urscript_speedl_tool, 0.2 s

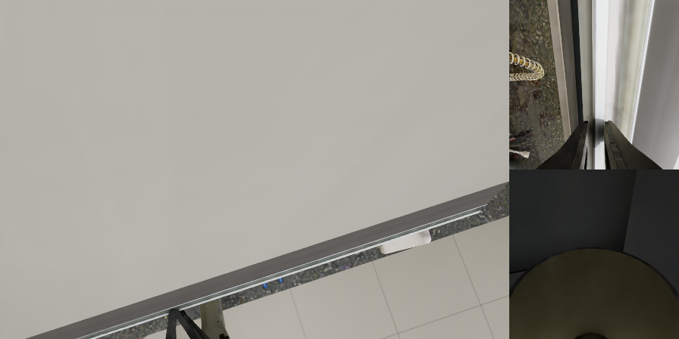R 137 629 387, 2 16 99, 100 -2 -2, 62. L -117 631 -113, -31 -7 95, 2 -100 -7, 10. Camera 1226, 0 98 18, 100 0 0

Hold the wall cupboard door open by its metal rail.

speedl(in_tool([-0.002, -0.001, 0.000, 0.00, 0.01, -0.01]), a=5) # right
rq_move(145) # right
speedl(in_tool([0.000, -0.004, 0.003, 0.00, 0.00, 0.00]), a=5) # left
rq_move(255) # left
